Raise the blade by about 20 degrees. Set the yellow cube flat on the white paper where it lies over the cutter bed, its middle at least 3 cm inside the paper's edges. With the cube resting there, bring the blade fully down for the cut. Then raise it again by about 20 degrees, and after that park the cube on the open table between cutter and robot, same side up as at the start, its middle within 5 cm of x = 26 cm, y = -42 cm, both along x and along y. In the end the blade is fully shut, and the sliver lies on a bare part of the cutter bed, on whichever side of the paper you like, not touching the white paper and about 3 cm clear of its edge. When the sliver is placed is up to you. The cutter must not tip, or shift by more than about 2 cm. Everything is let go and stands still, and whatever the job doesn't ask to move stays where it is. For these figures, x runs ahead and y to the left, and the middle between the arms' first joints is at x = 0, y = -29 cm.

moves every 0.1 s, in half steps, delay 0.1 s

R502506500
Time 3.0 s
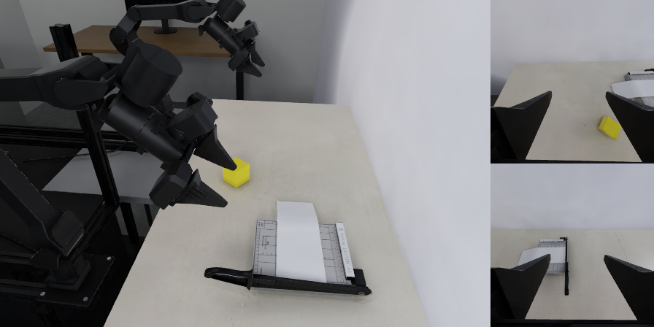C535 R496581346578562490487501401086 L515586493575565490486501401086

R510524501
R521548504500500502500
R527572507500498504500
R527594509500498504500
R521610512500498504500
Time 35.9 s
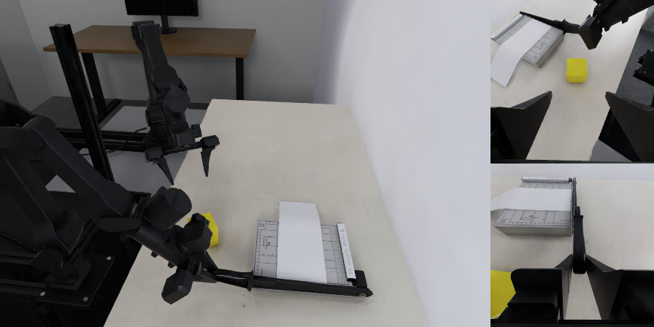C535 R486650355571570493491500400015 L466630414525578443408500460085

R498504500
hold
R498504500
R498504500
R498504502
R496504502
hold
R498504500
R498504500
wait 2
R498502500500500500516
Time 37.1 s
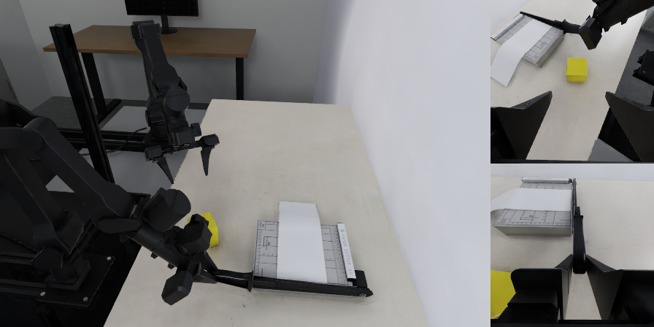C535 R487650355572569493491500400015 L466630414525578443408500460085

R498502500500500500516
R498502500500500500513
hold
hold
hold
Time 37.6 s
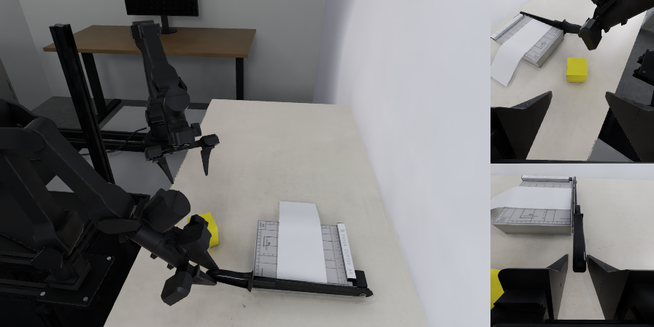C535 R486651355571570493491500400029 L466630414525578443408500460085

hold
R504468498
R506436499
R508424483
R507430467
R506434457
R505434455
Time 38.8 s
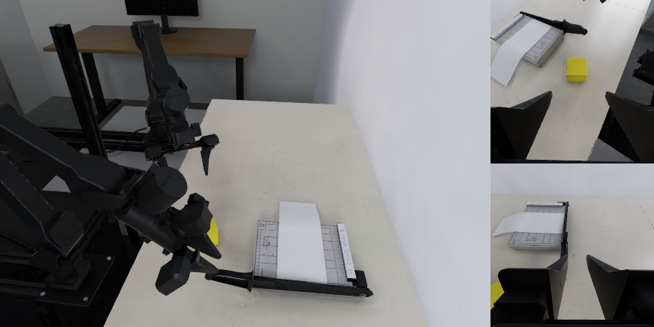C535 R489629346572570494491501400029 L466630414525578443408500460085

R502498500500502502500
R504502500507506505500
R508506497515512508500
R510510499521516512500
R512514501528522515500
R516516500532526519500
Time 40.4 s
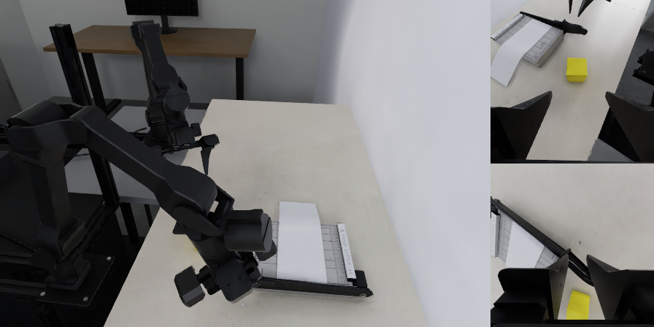C535 R498645345522596516409526468029 L466630414525578443408500460085

R506528499524546534500
R504528500519542530500
R504522500515536527500
R502518500510530523500
R502514502508520517500
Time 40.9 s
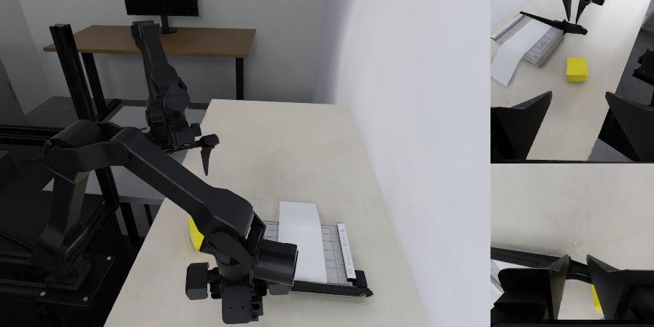C535 R500651345505597526400504504029 L466630414525578443408500460085

R500508500505512510500
R500504502502504504500
hold
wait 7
R502516502
R509546505
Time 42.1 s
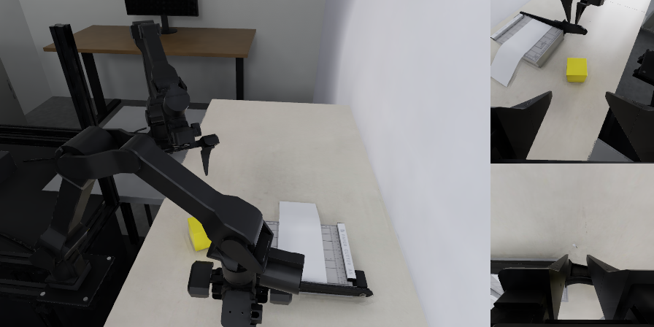C535 R500653345502596527400500509029 L466630414525578443408500460085

R507556507
R505532506
R504506502
hold
hold
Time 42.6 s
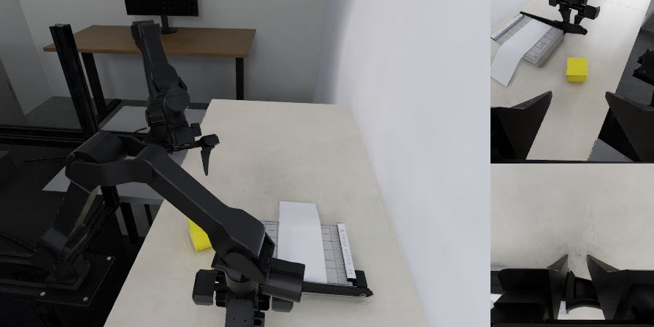C535 R501660346502596527400499509029 L466630414525578443408500460085

hold
hold
R500502502500500500476
R500506502500500500476
R498508502500500500490
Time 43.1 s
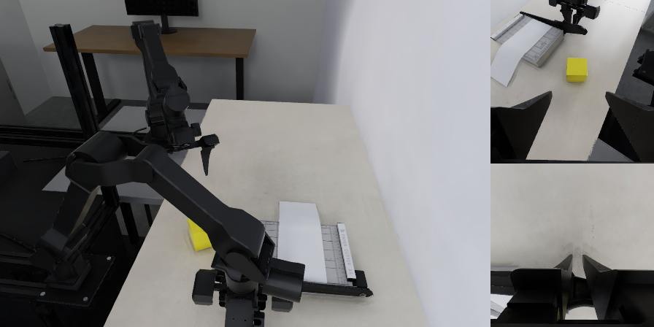C535 R501660346502596527400499509000 L466630414525578443408500460085

R498506504500500500506
R500506504500500500505
R498506504500500500505
R498506504500500500505
R501506506500500500505
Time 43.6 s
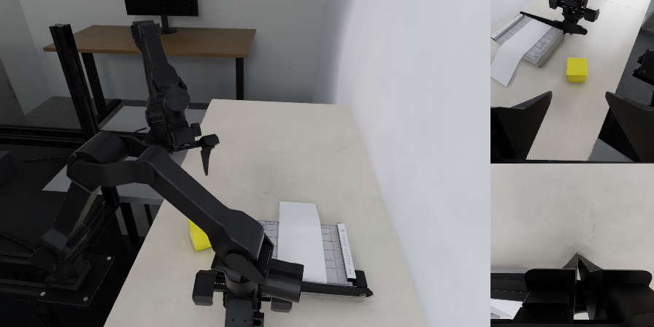C535 R501661347502596527400500509000 L466630414525578443408500460085

R500506504500500500505
R500506502500502500505
R499508506500500502505
R500500500500500500505
R500500500500500500505
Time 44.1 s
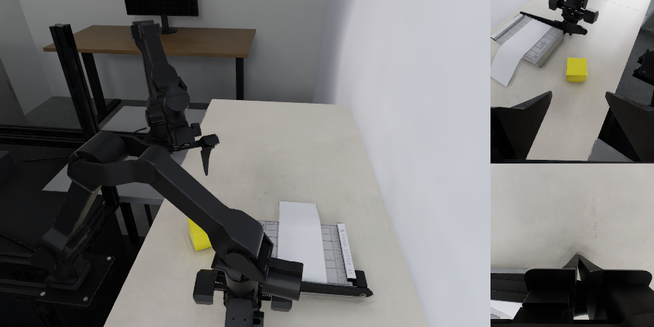C535 R501662348503596527400500510000 L466630414525578443408500460085

R498502500500500502505
R498504500500500500505
R498504500500500500505
R498504498500500500505
R497504494500500502505
R497504490500500502505
R499504488500500500505
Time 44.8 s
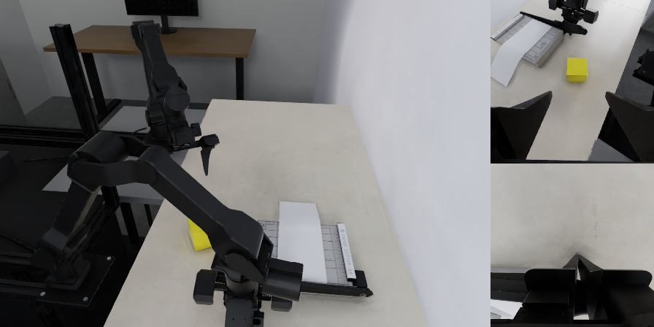C535 R501662347503596528401500510000 L466630414525578443408500460085

R497504488498500500505
R497502488498500500505
R497502490500500502505
R497502488500500502505
R499502488500500500505
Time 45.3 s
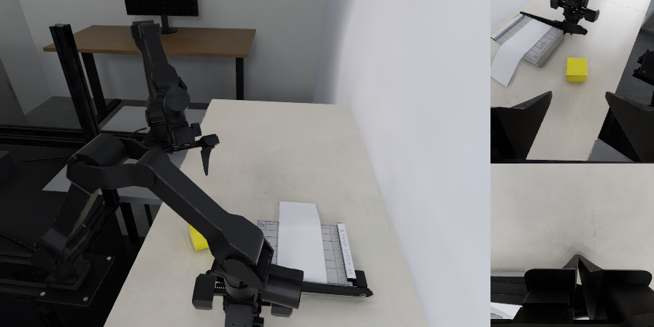C535 R501662345503596528401500510000 L466630414525578443408500460085

R499502488500500500505
R497502492498500500505
R499498494482500502505
R498494496468500503505
R497494494460502504505
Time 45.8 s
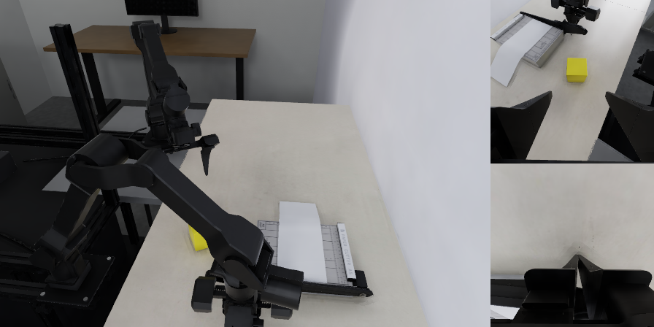C535 R500662343501598517400500509000 L466630414525578443408500460085

R499492492458502504505
R500496496476500503505
R500498498492500501505
R498500498500500500505
R500500500500500500505
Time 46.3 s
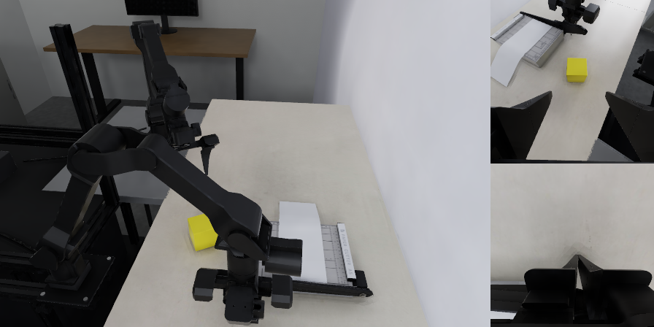C535 R500661342500600500400500510000 L466630414525578443408500460085

R500500502500500500505
R502498502500500500505
R500500498500500500505
R500500498500500500505
R498502500500500500505
R500500500500500500505
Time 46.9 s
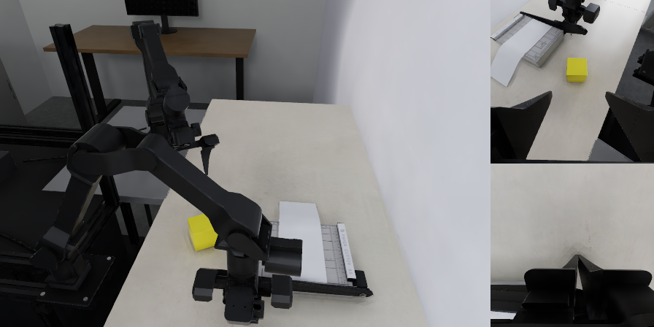C535 R500661342500600500400500510000 L466630414525578443408500460085

R500500502500500500505
R500502500500500500529
R500502498500500500529
R500504498500500500516
R500506496
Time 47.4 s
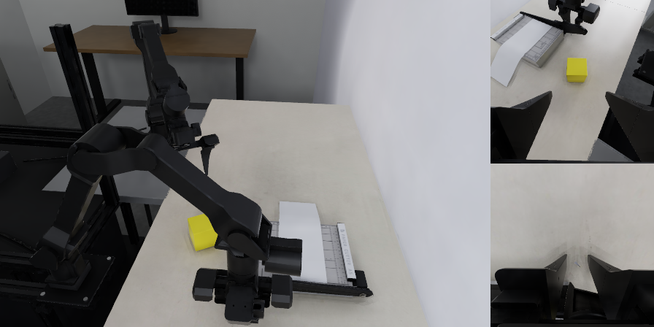C535 R500661342500600500400500510030 L466630414525578443408500460085

R500510498
R500510498
R500508498
R500508500
R498510500
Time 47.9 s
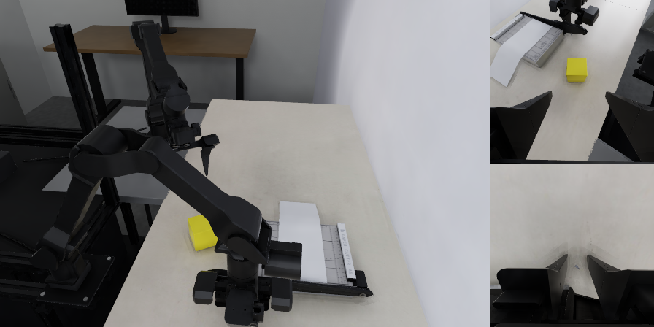C535 R500663342500600500401500510030 L466630414525578443408500460085

R500500500
R500500500
R500500500
hold
hold
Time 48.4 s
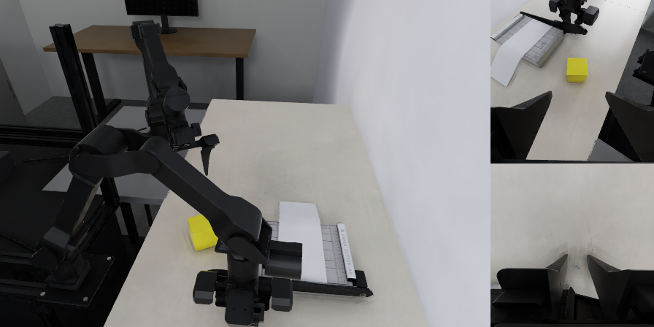C535 R500663342500600500400500510030 L466630414525578443408500460085

R500494500
R500486500
R500488500
R500494498
hold
hold
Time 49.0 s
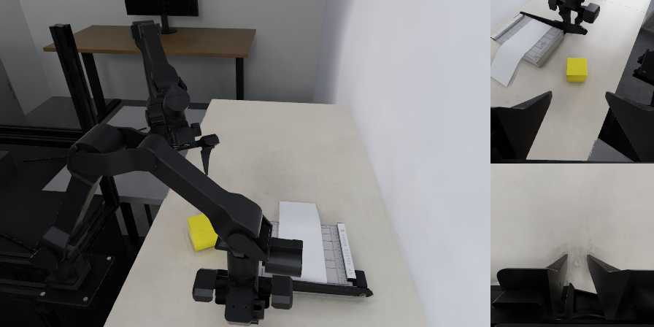C535 R500661342500600500400500510030 L466630414525578443408500460085

R500500502506500499500
R499502510520498498500
R500502520536498498500
R501498524544498497500
R502492522542500496500
R503492514528500497500
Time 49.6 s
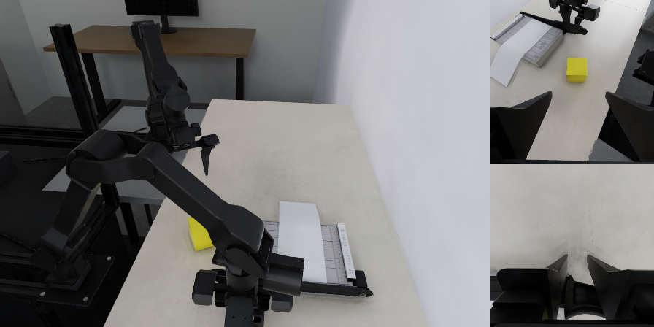C535 R500660346502596527400499510030 L466630414525578443408500460085

R503496506512500499500
hold
hold
hold
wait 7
R500502502500500500475
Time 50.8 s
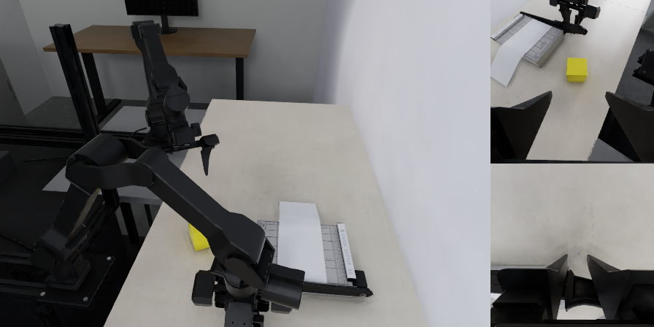C535 R501660347502595532400499510030 L466630414525578443408500460085

R500504502500500500475
R502504502500500500489
R500506504500500500506
R503506506500500498506
R501506506500500500505
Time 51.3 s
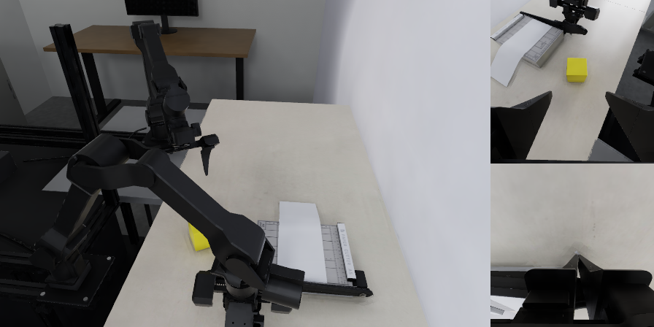C535 R501661347503595532400499510000 L466630414525578443408500460085

R500504504500500500505
R503504506500500500505
R503506506500500500505
R500506504500500500505
R500500500500500500505
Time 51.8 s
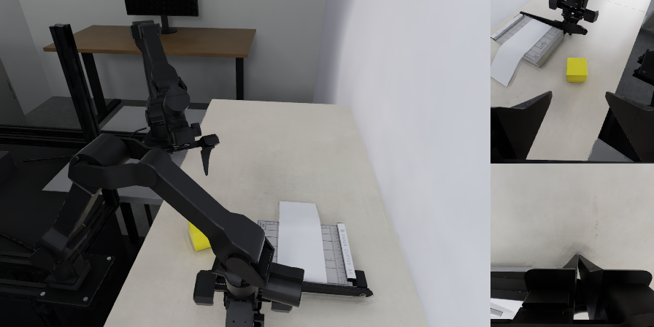C535 R501662348503595532400500510000 L466630414525578443408500460085

R500500500500500500505
R502500500500500500505
R500502500500500500505
R500502498500500500505
R500502498500500500505
R499502494500500500505
R499502490500500500505
R499502486500500500505
R499502486500500500505
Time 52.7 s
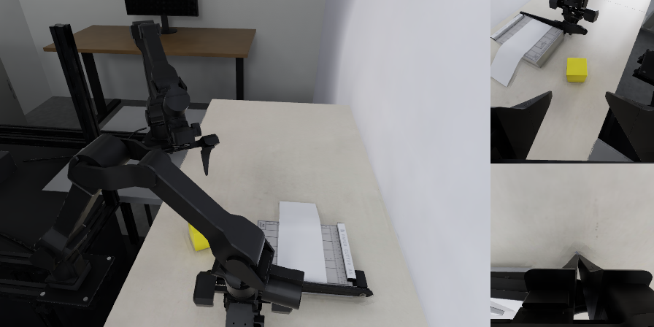C535 R501662347503594533400500510000 L466630414525578443408500460085

R499502488500500500505
R497502490500500500505
R499502490498500500505
R499502490498500502505
R499504490500500502505
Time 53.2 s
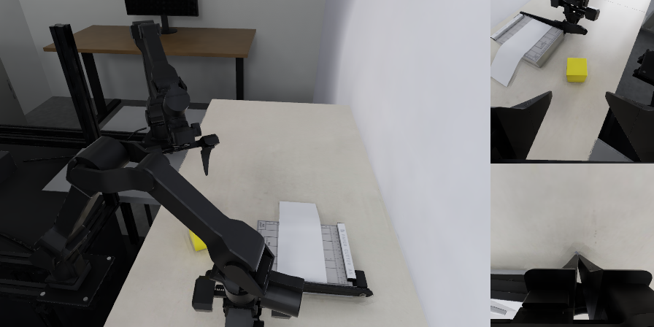C535 R501662345503594533400500510000 L466630414525578443408500460085

R499502490500500500505
R497498494484500502505
R498494496468500503505
R497496494464500504505
R497496494470502503505
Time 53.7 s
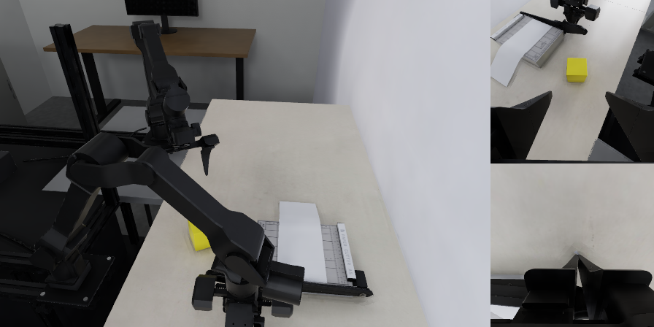C535 R501661343501599516400500509000 L466630414525578443408500460085

R499494494472502503505
R499496492472500503505
R502496496482500502505
R500498498494500501505
R502498500500500498505
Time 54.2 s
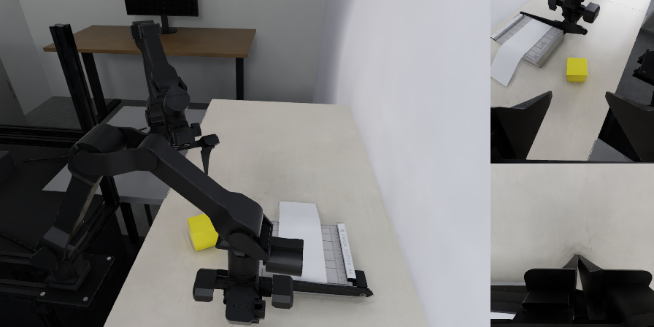C535 R500661342499600499400499509000 L466630414525578443408500460085

R500500502502500498505
R502498500500500500505
R500498500500500500505
R502498502500500500505
R500506500502500500529
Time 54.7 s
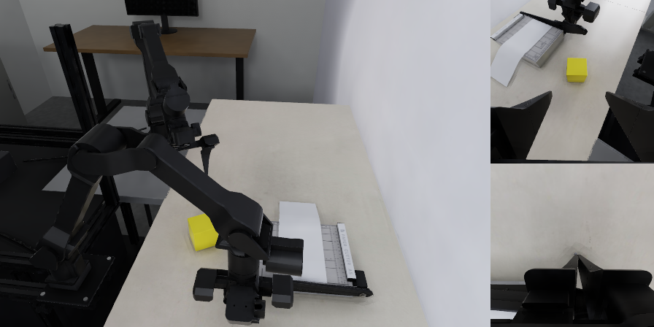C535 R500660342500600499400500509000 L466630414525578443408500460085

R500508498502500500529
R498506496500500500516
R498506500
R500508500
R500506500
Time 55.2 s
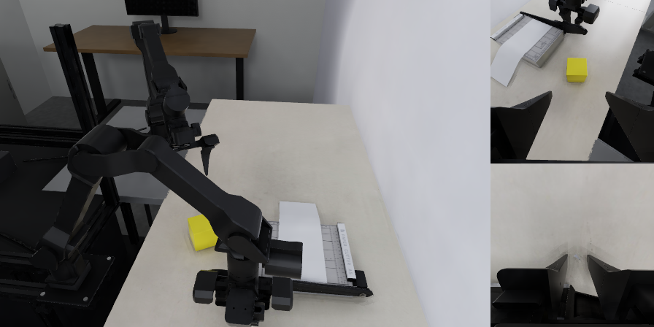C535 R501662342500600500400500510030 L466630414525578443408500460085

R498508500
R500508500
R500508500
R500500500
hold
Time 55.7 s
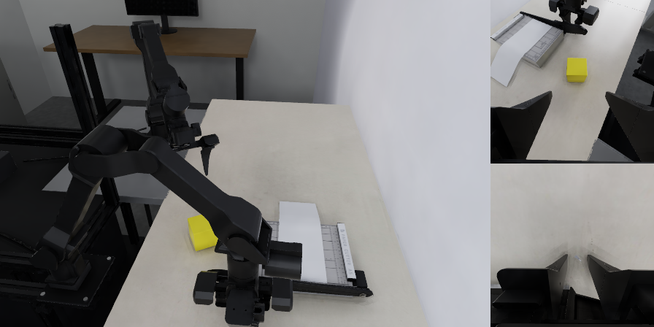C535 R501663342500600500400500510030 L466630414525578443408500460085

R500500500
hold
hold
R500502500500500498495
R500502500500500498495
R500502500500500500495
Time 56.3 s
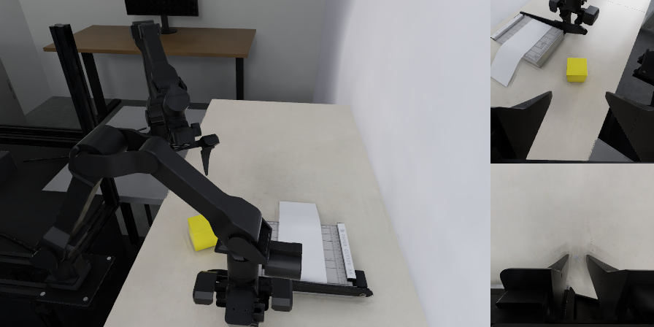C535 R500663342500600500400500510024 L466630414525578443408500460085

R500492500500500498495
R498496498500500500495
R500500498500500500495
R500500500500500500495
R500500502500500500495
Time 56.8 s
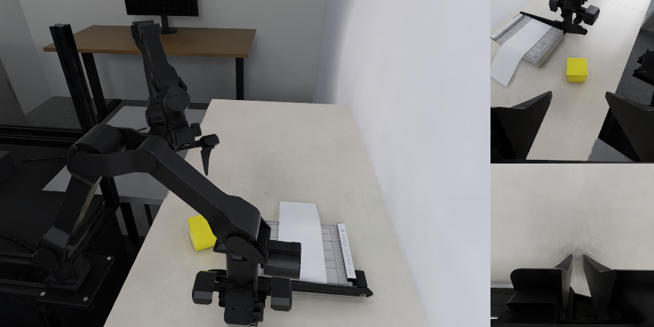C535 R500662341501600500400501510010 L466630414525578443408500460085

R500500500500500500495
R500500500500500500495
R500500500500500500496
hold
hold
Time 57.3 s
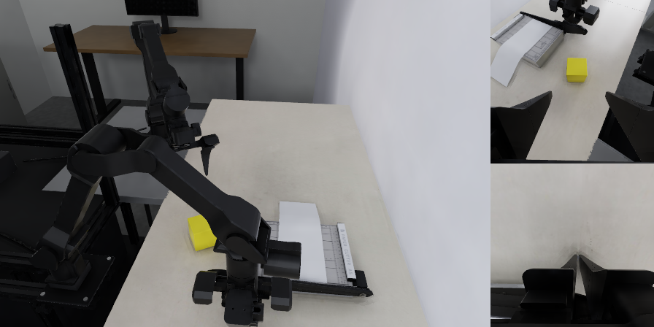C535 R500662341501600500400501510002 L466630414525578443408500460085

hold
R500480500
R500460500500500500508
R500434500
R500420500
R501414506
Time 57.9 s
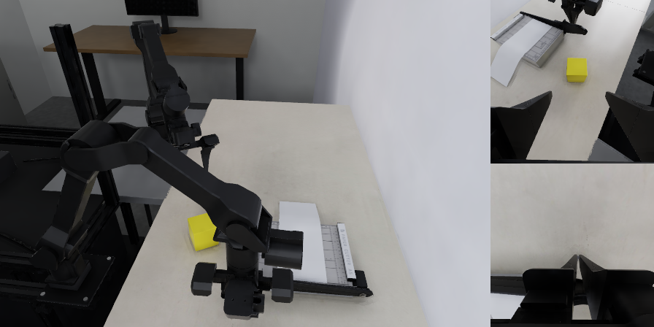C535 R500651341501600500400501510002 L466630414525578443408500460085

R501416510
R501416514
R504416516
R501450510
R500484504
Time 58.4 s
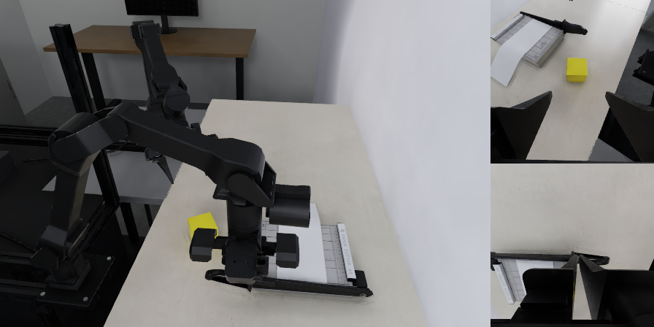C535 R501632345501600500400501509000 L466630414525578443408500460085

hold
hold
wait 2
R519522530
R553576601
R566618666502500502500
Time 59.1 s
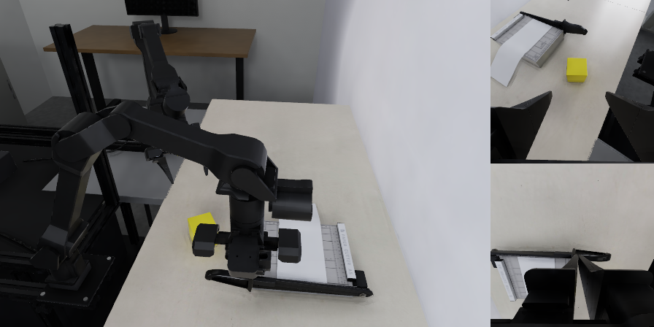C535 R506638352501600500400501509000 L466630414525578443408500460085

R544606650
R518550575
R505508514
R502498498500500500496
hold
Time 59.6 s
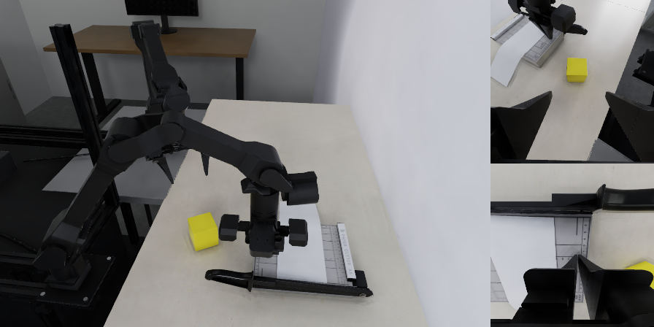C535 R511652371500600500401500510000 L466630414525578443408500460085

hold
R500500500500500500508
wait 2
R498500500500500500530
R500500500500500500530
R500500502500500500518
hold
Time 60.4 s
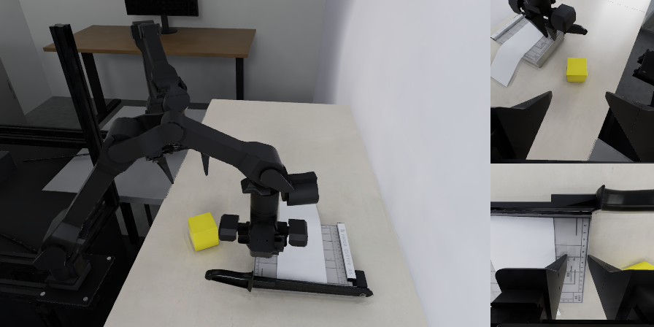C535 R511652371500600500400500510031 L466630414525578443408500460085

hold
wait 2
R498472498
R496446498
R483414492
R470400487
